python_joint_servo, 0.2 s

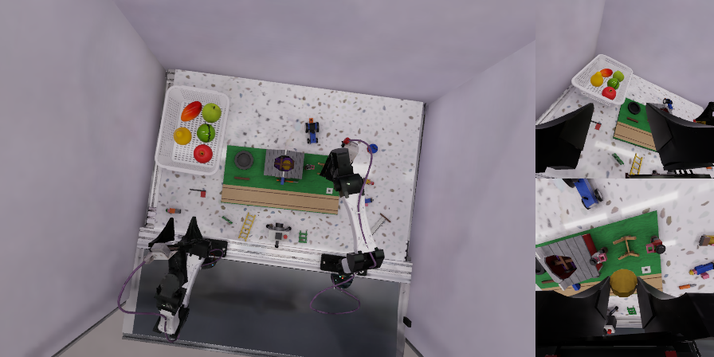R joints 18 106 99 -62 3 32, 379 -167 158, 35 5 -94, -22 -97 -13, 40. L joints -11 10 54 -45 -24 -23, 137 332 336, 98 22 -2, 21 -90 38, 87. Camera 274 52 1429, 4 1 -100, 13 -99 -1
right.servo_j([0.321, 1.850, 1.730, -1.089, 0.053, 0.554])
right.gripper.move(0.040)
left.servo_j([-0.195, 0.171, 0.935, -0.788, -0.416, -0.401])
left.gripper.move(0.087)

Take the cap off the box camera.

right.servo_j([0.161, 1.788, 1.617, -0.830, 0.089, 0.419])
right.gripper.move(0.028)
